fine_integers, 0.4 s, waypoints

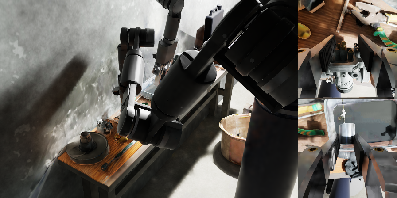R 504 -110 90, 21 -2 -98, -9 -100 0, 22. L 506 97 49, 9 -13 -99, 37 -91 16, 37. Camera -120 886 774, 47 -69 -55, -83 -56 0
50380,-11046,8990,31119,-1440,3278,2204,50571,9708,4868,29358,5780,1015,3672

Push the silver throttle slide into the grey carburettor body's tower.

49000,-10110,9111,31402,20,2533,1593,50426,9752,5005,28892,6560,886,0
